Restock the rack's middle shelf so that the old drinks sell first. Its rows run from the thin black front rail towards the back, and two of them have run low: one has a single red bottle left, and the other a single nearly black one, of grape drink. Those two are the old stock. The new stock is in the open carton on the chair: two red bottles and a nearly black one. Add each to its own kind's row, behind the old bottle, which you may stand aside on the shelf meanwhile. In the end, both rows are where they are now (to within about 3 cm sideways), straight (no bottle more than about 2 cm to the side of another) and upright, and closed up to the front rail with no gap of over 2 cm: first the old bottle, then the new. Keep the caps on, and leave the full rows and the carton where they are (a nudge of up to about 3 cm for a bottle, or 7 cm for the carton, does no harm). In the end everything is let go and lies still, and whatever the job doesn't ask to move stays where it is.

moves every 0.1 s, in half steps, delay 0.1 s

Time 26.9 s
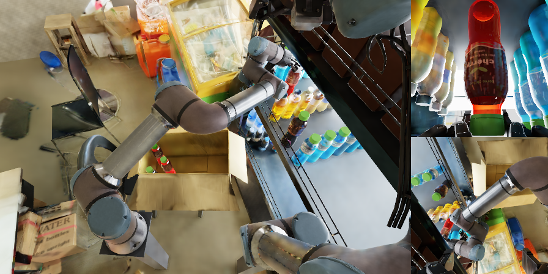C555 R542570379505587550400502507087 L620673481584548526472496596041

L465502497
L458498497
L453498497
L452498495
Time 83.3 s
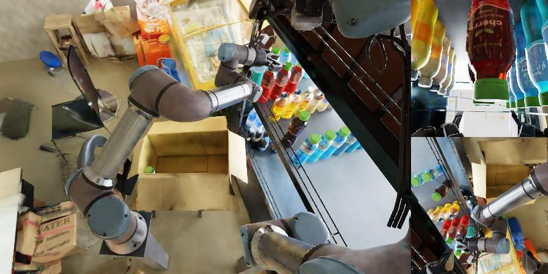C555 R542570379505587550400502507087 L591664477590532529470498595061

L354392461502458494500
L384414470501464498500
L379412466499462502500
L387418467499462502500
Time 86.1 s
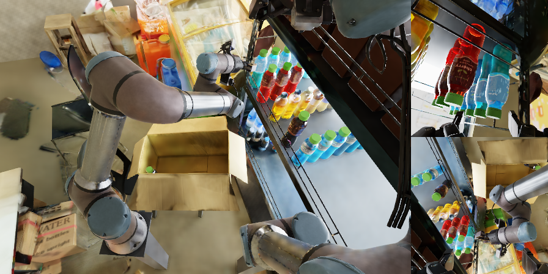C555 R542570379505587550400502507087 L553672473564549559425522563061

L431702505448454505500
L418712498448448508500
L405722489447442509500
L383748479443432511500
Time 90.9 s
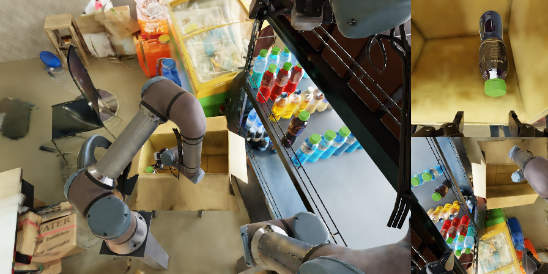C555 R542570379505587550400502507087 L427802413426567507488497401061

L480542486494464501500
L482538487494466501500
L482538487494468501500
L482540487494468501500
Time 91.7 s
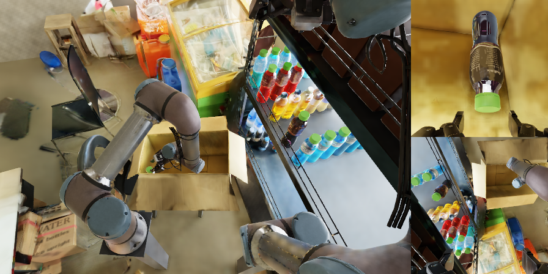C555 R542570379505587550400502507087 L422812411427566484515492401061

L480532491497486500500
L475536490500490500500
L474538489500492500500
L474538489500494500500
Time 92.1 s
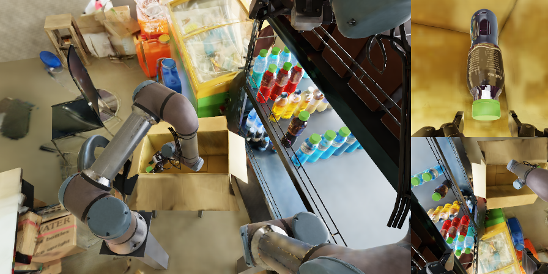C555 R542570379505587550400502507087 L420816409427565479520491402061

L472540490500494500500
L479532492
L486522495500496500460
L492512497500498500460
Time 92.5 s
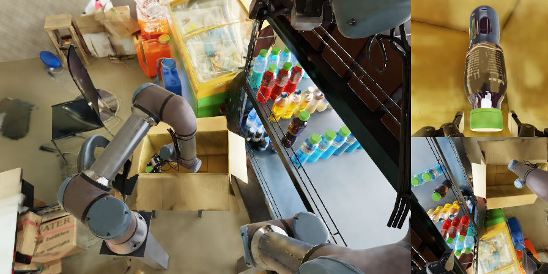C555 R542570379505587550400502507087 L417820408428565477523491403061

L496506499500498500460
L497504500
L499502502500500500460
L500502500500500500460
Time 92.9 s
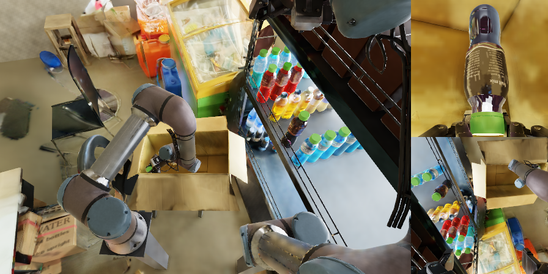C555 R542570379505587550400502507087 L416821408428565477523491403040

L500502500500500500460
L500502500500500500460
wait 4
L502474501
L502448504
L505404511502504501490
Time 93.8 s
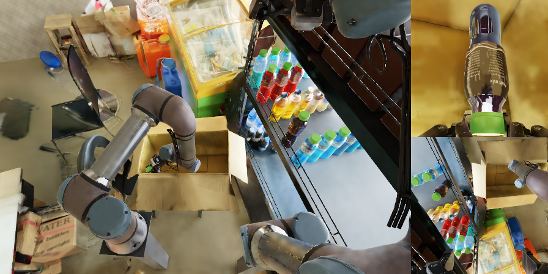C555 R542570379505587550400502507087 L416820408428565477523491403040

L508368520502508504490
L512342525506516509490
L514328529506524512490
L517320532508530516490
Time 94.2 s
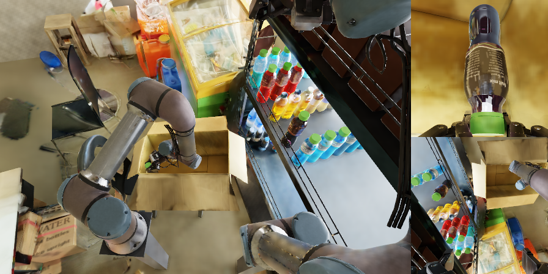C555 R542570379505587550400502507087 L417804410425564481519493402040

L513360524507524515490
L514358525507526515490
L514362525507526515490
L516354526508528516490
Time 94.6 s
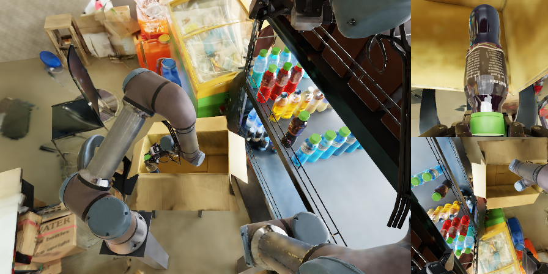C555 R542570379505587550400502507087 L418787413420559491509496400040

L512384521506522512490
L510418514506516509490
L506452509504508505490
L504474505
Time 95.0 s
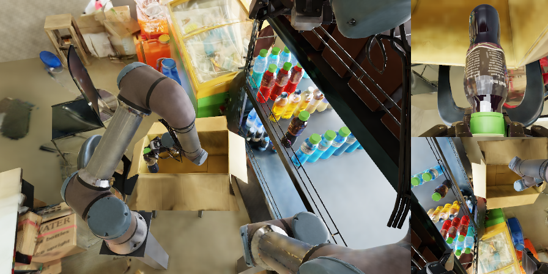C555 R542570379505587550400502507087 L420775415417555499500499400040

L502486504
L502492504
L503496502
L502498501
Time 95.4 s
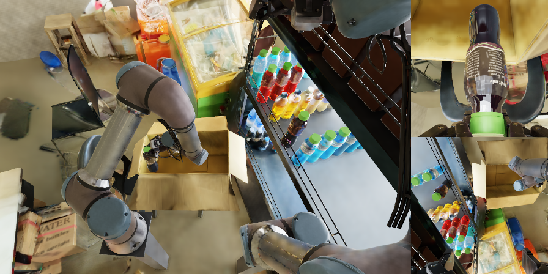C555 R542570379505587550400502507087 L420772416416554500499500400040

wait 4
L526480501500514500490
L552460502500528500490
L583436504500544500490
L603418506500556500490
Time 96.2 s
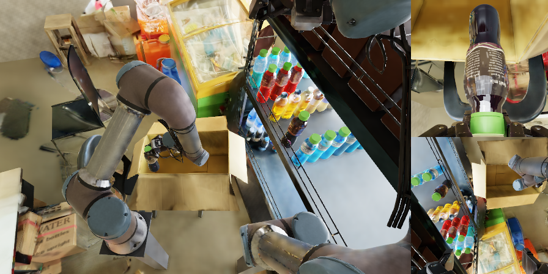C555 R542570379505587550400502507087 L423770416416555504495500400040

L616408506500562500490
L623402506500566500490
L627398507500566500490
L629398505500566500490
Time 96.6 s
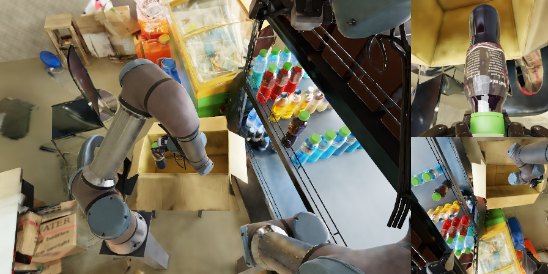C555 R542570379505587550400502507087 L438758417421555528467500406040

L630396506500568500490
L631396504500568500490
L631396504502568501490
L631396504502568501490
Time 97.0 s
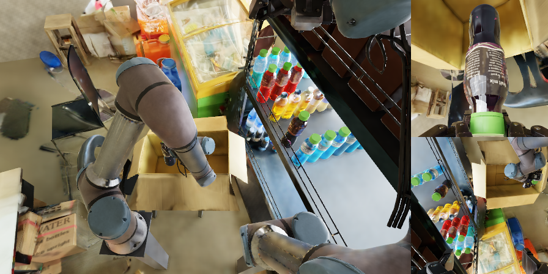C555 R542570379505587550400502507087 L452747417430555546445500417040

L631396504502568501490
L631396502502568501490
L631396502500568500490
L631396502500568500490
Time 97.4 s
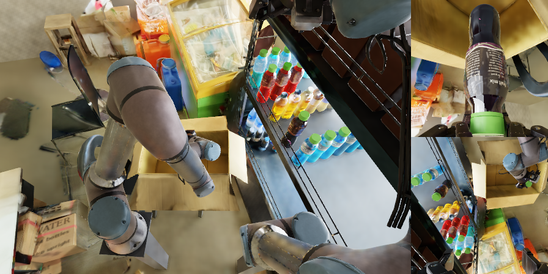C555 R542570379505587550400502507087 L469733418448554566421500438040

L631396502502568501490
L634396501502568501490
L632394500502568501490
L632394500502568501490
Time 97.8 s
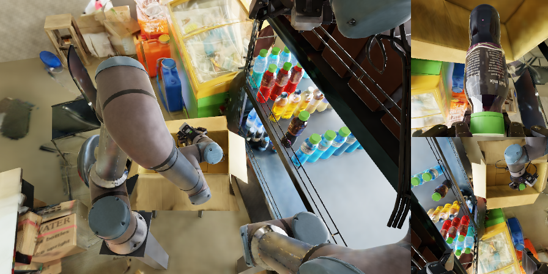C555 R542570379505587550400502507087 L486721418469555578407500463040

L632394500502568501490
L632394500502568501490
L633394498502568501490
L633394498502568501490
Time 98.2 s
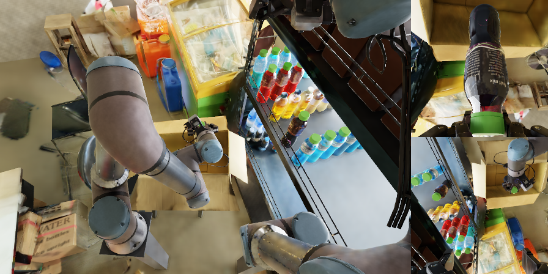C555 R542570379505587550400502507087 L501709418492555583400499491040

L635392500503568500490
L636392498503568500490
L634392497503568500490
L633392498503568500490
